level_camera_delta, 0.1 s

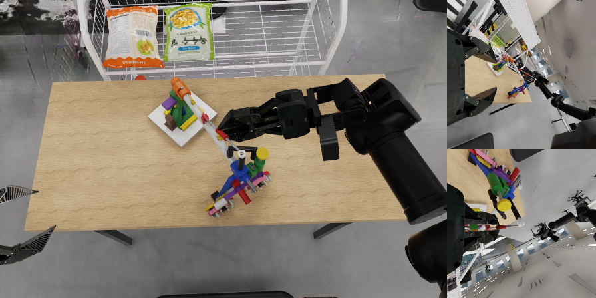R 1 615 298, -96 26 -11, -28 -86 43, 10. L -325 615 136, 82 23 52, 37 49 -79, 68. Camera 846, 0 92 38, 100 0 0

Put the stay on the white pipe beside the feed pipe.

R501503500503500502490 L500500500500500500501
